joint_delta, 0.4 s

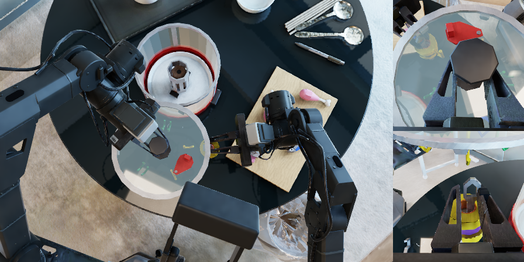R joints 29 137 -133 66 75 -97, 344 23 162, -46 89 -1, 89 46 0, 16. L joints -20 96 -95 66 -46 96, 292 119 244, -31 -76 -57, -93 36 2, 26. Camera 239 19 960, 15 6 -99, 34 -94 0

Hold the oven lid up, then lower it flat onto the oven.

R500500500500500500484 L500497498501498501474
